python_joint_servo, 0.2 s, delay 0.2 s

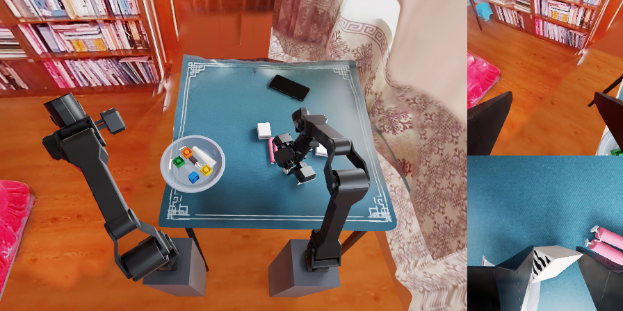R joints 5 110 72 -57 -14 -111, 315 -161 26, -10 23 -97, 90 44 1, 45. L joints 35 71 75 -44 -1 2, 294 435 284, 62 44 -65, 56 -83 -2, 86. Camera -146 33 920, 50 0 -87, 1 -100 1
right.servo_j([0.094, 1.918, 1.260, -1.000, -0.240, -1.944])
right.gripper.move(0.045)
left.servo_j([0.603, 1.244, 1.309, -0.770, -0.009, 0.026])
left.gripper.move(0.086)

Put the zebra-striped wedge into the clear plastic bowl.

right.servo_j([0.094, 1.918, 1.259, -0.998, -0.240, -1.944])
right.gripper.move(0.033)
